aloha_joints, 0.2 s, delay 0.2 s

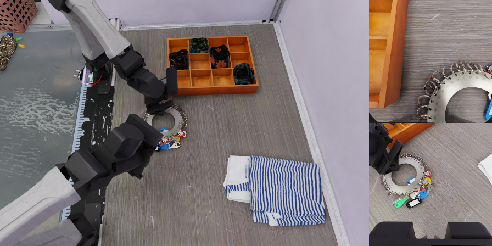R joints 42 61 51 -41 -4 -4, 192 -126 137, 43 46 -78, 73 -68 0, 11. L joints -45 87 44 -23 -23 -39, 234 127 17, 54 1 -84, -2 -100 -2, 63. Camera 291 -361 832, 3 45 -89, 100 -7 0
[-0.789, 1.513, 0.767, -0.407, -0.404, -0.681, 0.85, 0.725, 1.066, 0.882, -0.712, -0.065, -0.077, 0.15]

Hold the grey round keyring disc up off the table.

[-0.791, 1.528, 0.761, -0.376, -0.417, -0.697, 0.84, 0.725, 1.066, 0.882, -0.712, -0.065, -0.077, 0.16]
